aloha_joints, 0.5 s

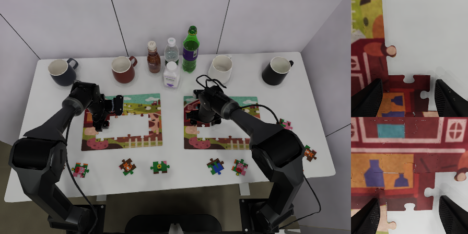R joints 28 114 -78 -3 59 30, 333 -128 18, 1 -1 -100, -1 -100 1, 61. L joints -8 109 -74 2 59 78, 354 258 17, -2 1 -100, -100 -3 2, 55. Camera 11 -3 848, 39 -2 -92, -3 -100 1
[-0.132, 1.896, -1.284, 0.027, 1.023, 1.354, 0.55, 0.484, 1.990, -1.355, -0.053, 1.025, 0.524, 0.61]

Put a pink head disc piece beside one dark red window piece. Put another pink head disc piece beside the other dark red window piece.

[-0.124, 1.856, -1.295, 0.025, 1.074, 1.338, 0.55, 0.477, 1.936, -1.366, -0.050, 1.086, 0.511, 0.62]
